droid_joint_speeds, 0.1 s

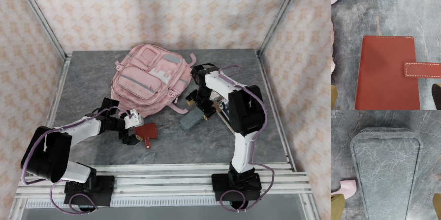R joints 19 114 83 -63 -5 69, 323 -173 54, -10 7 -99, -77 -64 4, 89. L joints -16 82 33 -14 37 51, 233 107 58, 14 -68 -72, -98 -19 0, 94. Camera -176 -11 957, 49 0 -87, -2 -100 -1

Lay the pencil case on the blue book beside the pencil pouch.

[-0.01, 0.08, -0.24, 0.31, -0.02, 0.00, 0.07, -0.01, -0.25, 0.40, -0.83, -0.02, -0.01, 0.02]
